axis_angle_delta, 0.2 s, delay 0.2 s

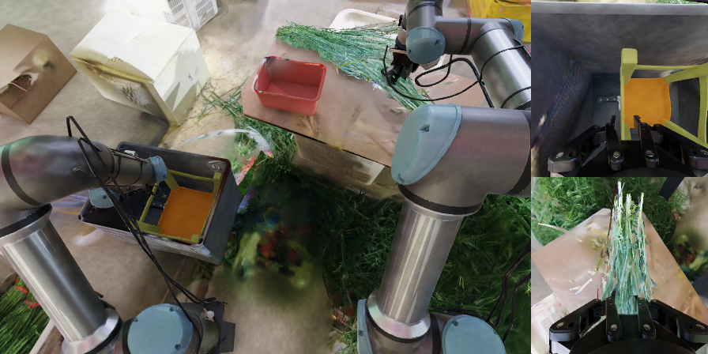R 719 -278 127, 1 0 -100, -51 86 0, 35. L 473 604 -133, 2 -4 -100, -21 -98 4, 40. Camera -2 3 935, 44 12 -89, 5 -99 -11

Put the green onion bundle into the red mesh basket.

right position: 2.0 10.9 3.9; rotation: 0.05 0.06 1.00 3.2; gripper: 3.4
left position: -0.3 -0.8 8.1; rotation: 0.24 -0.72 0.65 0.1; gripper: 4.0
